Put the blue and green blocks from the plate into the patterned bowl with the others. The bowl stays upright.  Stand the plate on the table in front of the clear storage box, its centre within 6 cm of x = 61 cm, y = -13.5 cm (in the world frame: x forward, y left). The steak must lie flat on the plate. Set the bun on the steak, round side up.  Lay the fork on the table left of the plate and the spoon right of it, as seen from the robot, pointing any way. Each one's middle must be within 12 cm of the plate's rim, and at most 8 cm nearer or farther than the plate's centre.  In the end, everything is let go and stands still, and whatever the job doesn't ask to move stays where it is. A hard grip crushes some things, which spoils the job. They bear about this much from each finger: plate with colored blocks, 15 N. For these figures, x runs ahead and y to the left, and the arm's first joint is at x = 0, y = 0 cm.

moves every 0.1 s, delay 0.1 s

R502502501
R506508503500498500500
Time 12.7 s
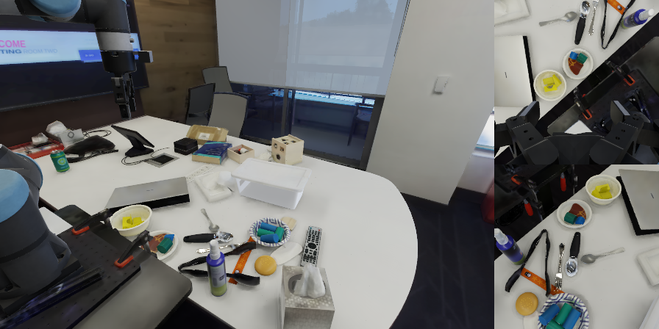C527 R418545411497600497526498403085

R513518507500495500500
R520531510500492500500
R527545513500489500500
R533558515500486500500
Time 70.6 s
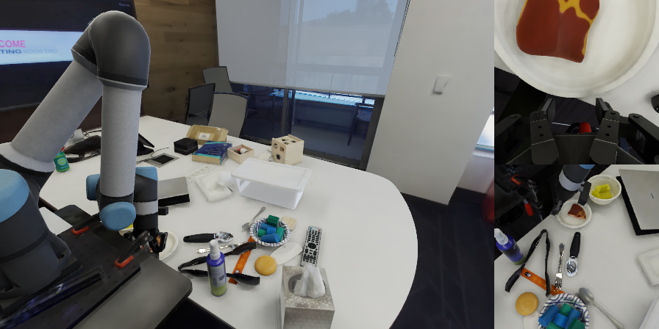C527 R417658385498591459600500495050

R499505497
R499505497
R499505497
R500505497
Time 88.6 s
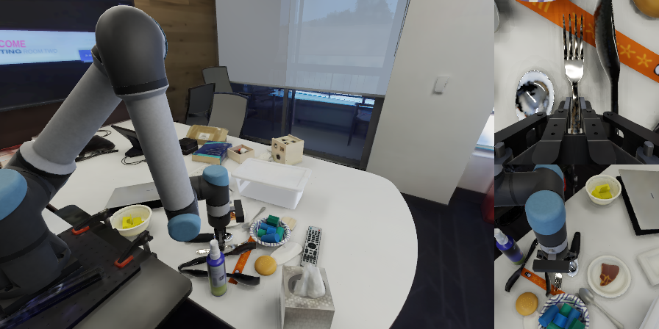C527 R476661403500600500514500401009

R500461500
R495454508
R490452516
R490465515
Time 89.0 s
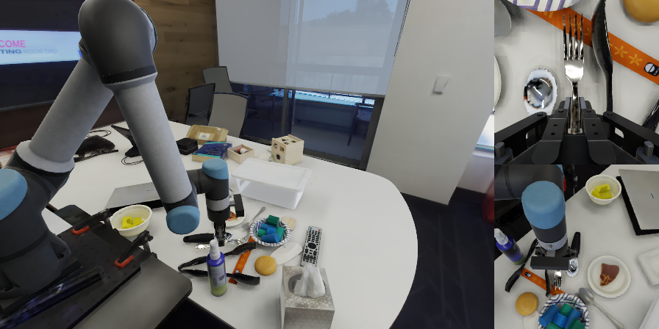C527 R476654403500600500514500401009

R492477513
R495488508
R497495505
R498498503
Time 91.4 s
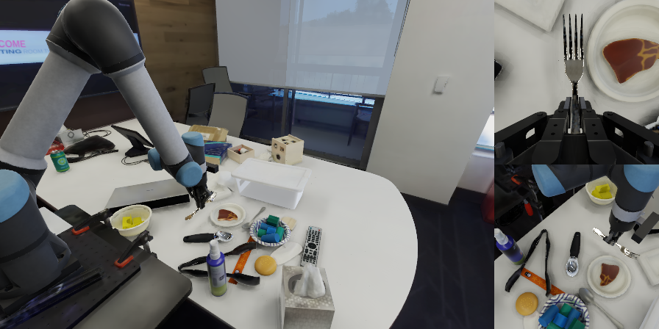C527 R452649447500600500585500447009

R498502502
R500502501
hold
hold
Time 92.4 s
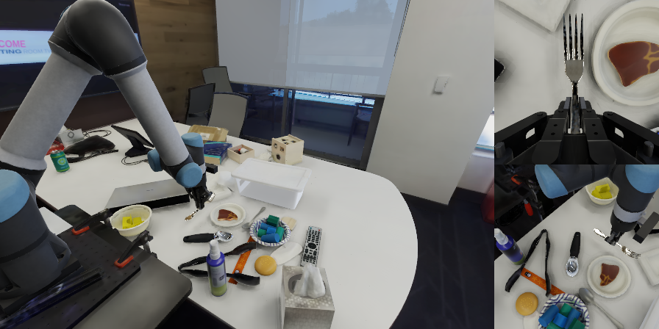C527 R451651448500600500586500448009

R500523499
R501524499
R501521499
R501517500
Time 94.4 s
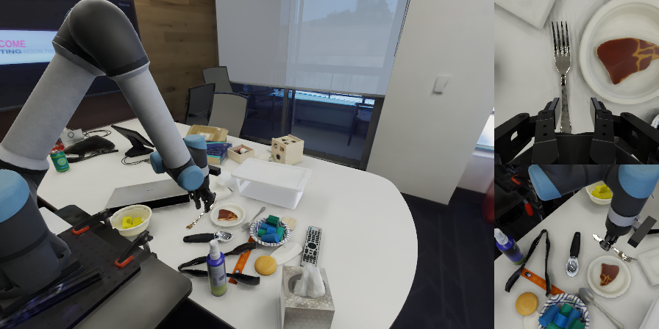C527 R455650444500600500585500448045

R505489494500500500533
R502494497500500500521
R501496499500500500521
R500497499500500500510
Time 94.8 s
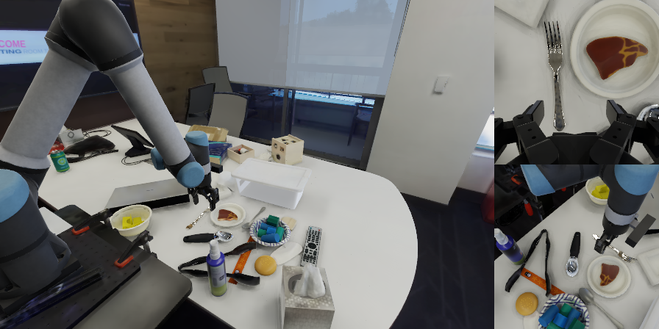C527 R457646442500600500585500448079

hold
hold
hold
hold
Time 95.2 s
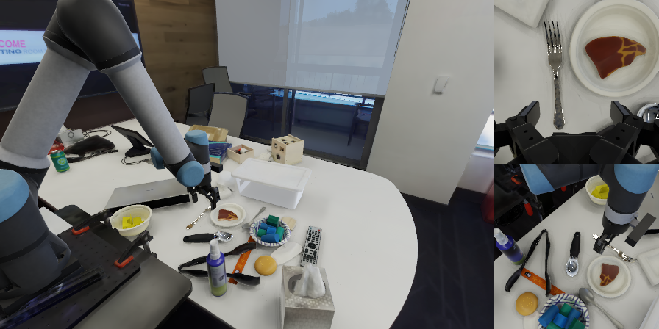C527 R457646442500600500585500448085

hold
R510501496
R535502482
R571504459
R607506429
R593505436
R609506411
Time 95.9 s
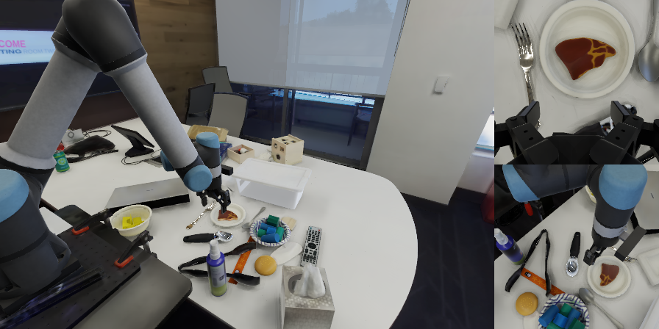C527 R471646434500600500585500448085

R580505430
R591506406
R593507389
R574506407
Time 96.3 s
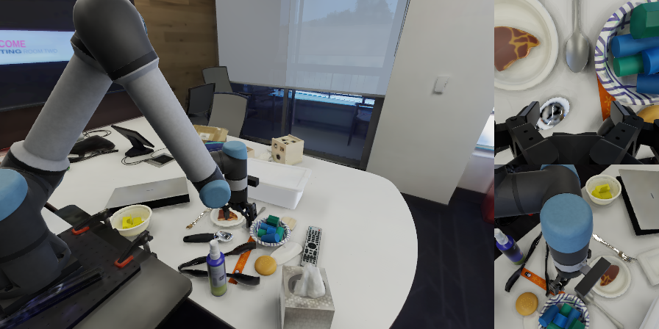C527 R494647414500600500585500448085

R568506404
R551505421
R535505443
R521504464
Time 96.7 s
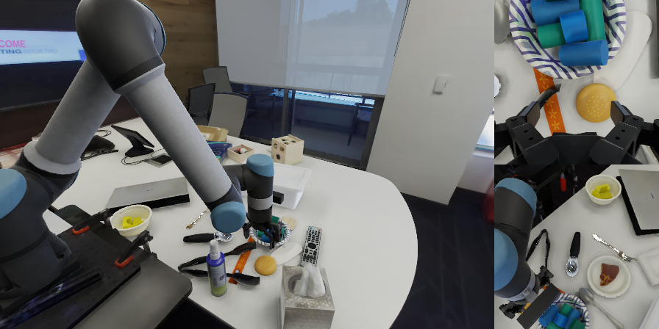C527 R510648392500600500585500448085

R511503480
R505503491
R503503496
R501503498
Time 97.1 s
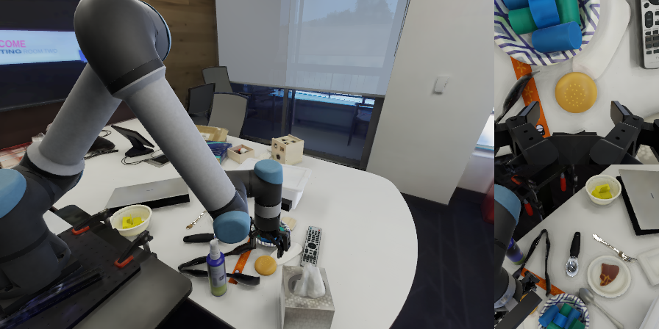C527 R514648385500600500585500448085

R501503499
R500502500
hold
hold
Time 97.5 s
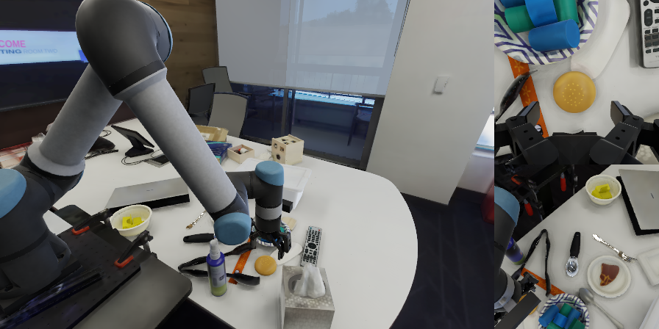C527 R515648384500600500585500448085

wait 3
R500505501
R500510501
R500515501
R500517501
R500517501
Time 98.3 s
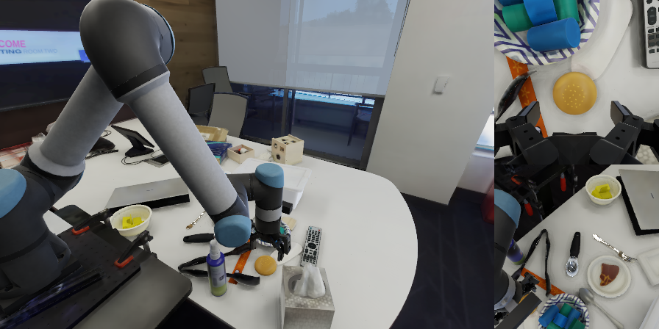C527 R514651384500600500585500448085

R500516501
R500514501
R500512501
R500511501
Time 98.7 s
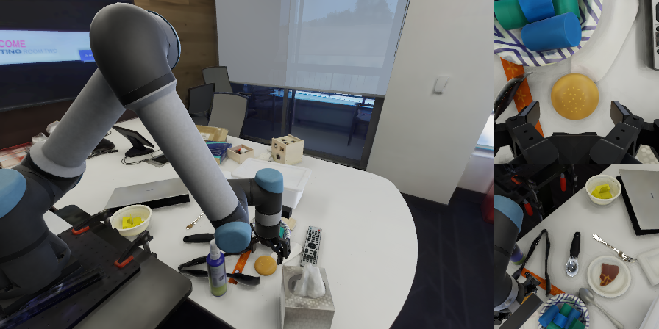C527 R514654384500600500585500448085

R500511501
R500510501
R500509501
R500509501
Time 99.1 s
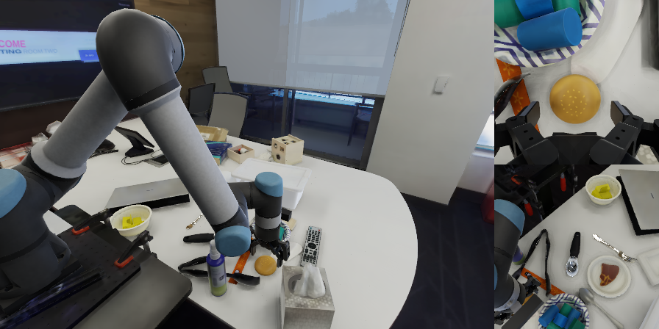C527 R514657384500600500585500448085

R501508501
R501507501
R501506501
R500505501
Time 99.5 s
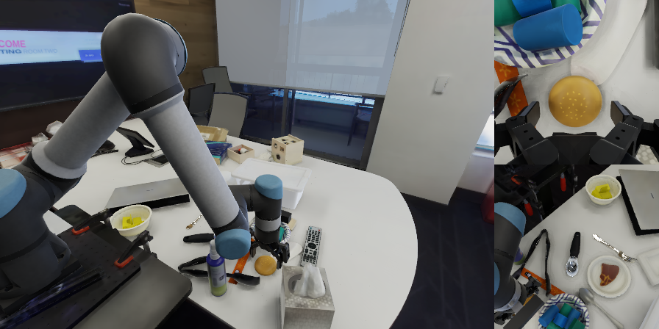C527 R514659384500600500585500448085

R500505501
R500505501
R500505501
R501504501
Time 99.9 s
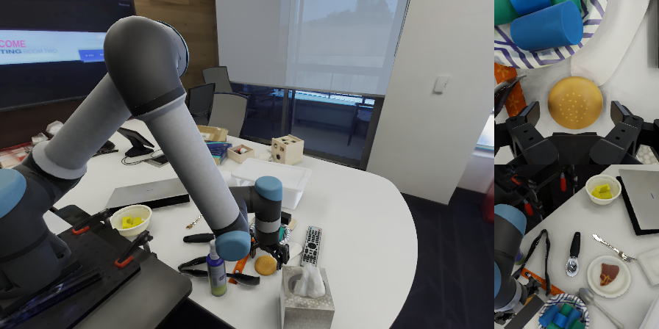C527 R514660384500600500585500448085

R501504501
R501504501
R500504501
R500504501
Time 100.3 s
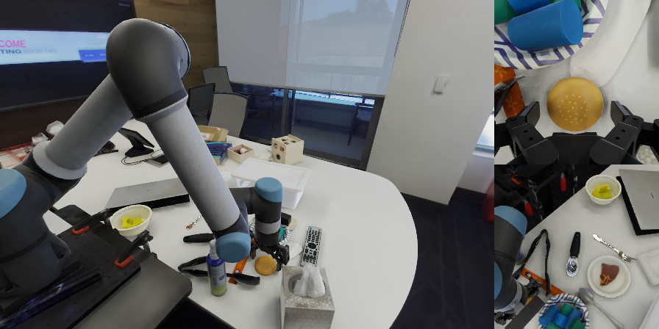C527 R514661384500600500585500448085

R500504501
R500504501
R500503501
R501502501
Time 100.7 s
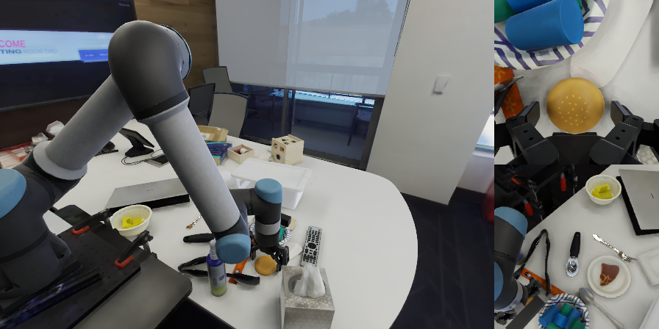C527 R514662384500600500585500448085

hold
hold
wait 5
R499500500500500500460
R499500499500500500460
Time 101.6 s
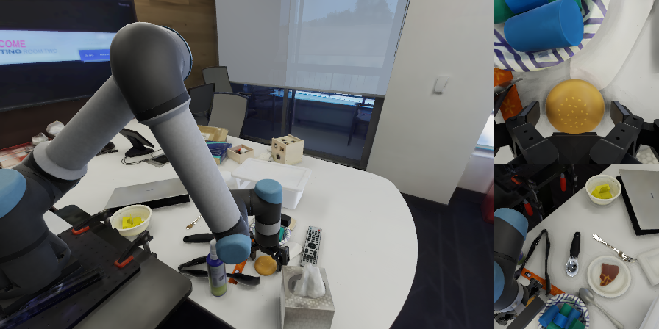C527 R514663385500600500585500448085

R499500499500500500460
hold
R499500499500500500460
R499500499500500501460
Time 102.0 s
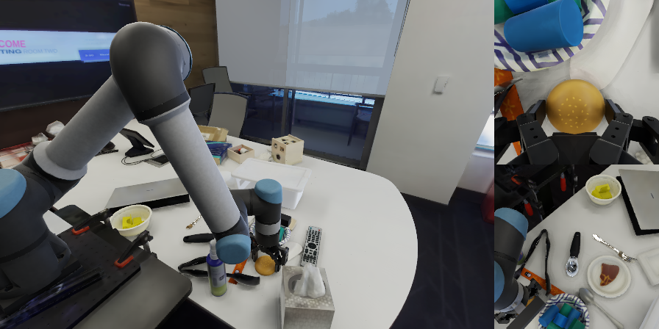C527 R515663385500600500585500448070

R499500499500500501460
R499500499500500501460
hold
hold
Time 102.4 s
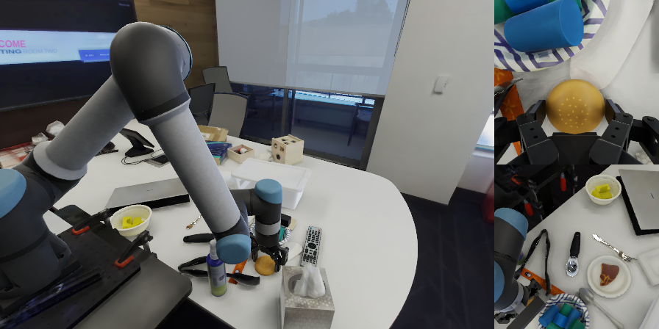C527 R514663385500600500585500448070

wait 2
R499480499
R499461499
R492446513
R484437526
R485450526
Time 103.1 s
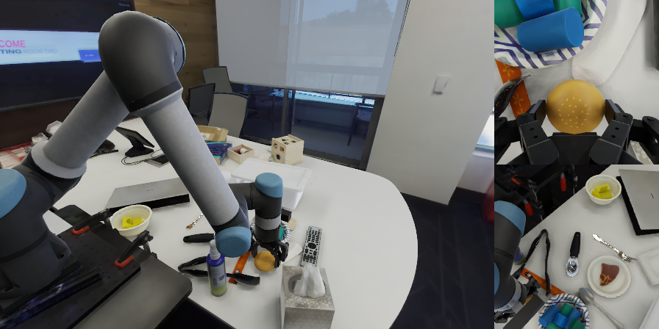C527 R514656385499600500585501448070

R488465521
R492479513
R496488507
R498493503
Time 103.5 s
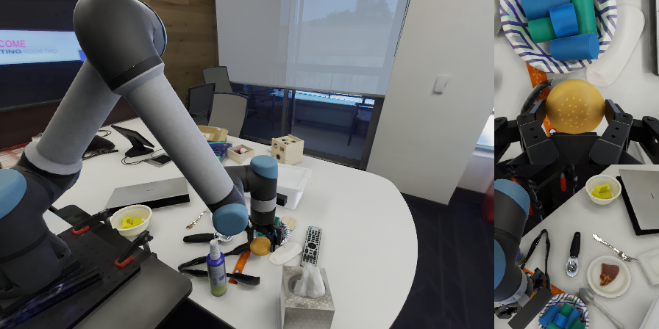C527 R511647391499600500585501448070

R499496501
hold
hold
hold
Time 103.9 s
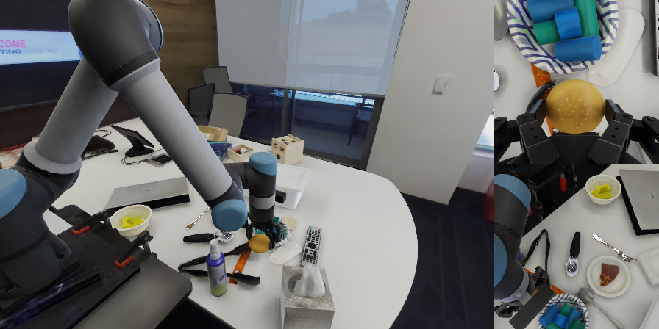C527 R510645391499600500585501448070

R501501499
R501501499
R501501499
R501501499
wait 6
R495501514
R482503549
R461506595
R435509637
R441508619
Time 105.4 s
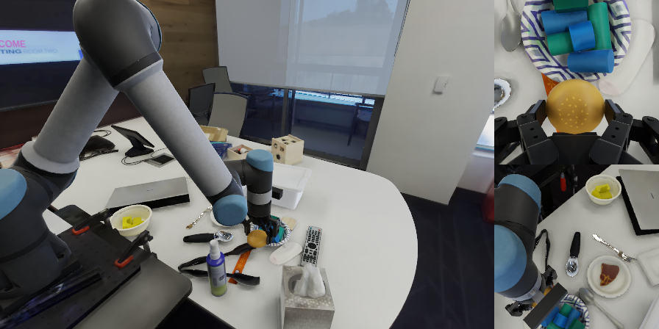C527 R507646401500600500585501448070

R423509630
R439506594
R430506594
R437505578
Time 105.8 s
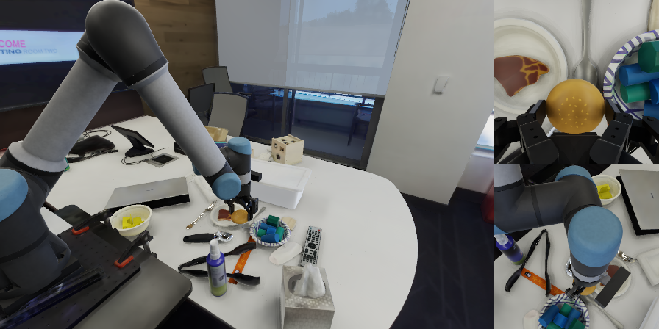C527 R492648431500600500585500448070

R452504557
R467503538
R481501521
R490501511
